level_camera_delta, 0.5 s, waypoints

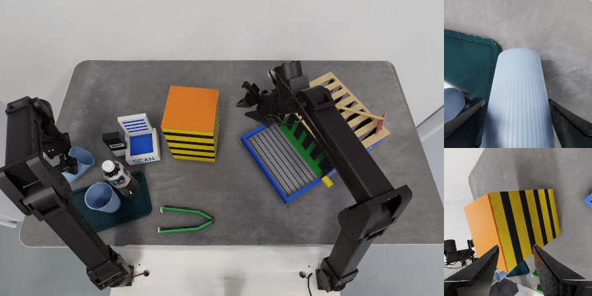R 59 637 425, -66 68 32, 62 73 -28, 42. L -485 805 331, 2 98 -20, -51 18 84, 73. Camera 893, 0 90 43, 100 0 0

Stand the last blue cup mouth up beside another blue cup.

R607488515530475449501 L510482439537477443496
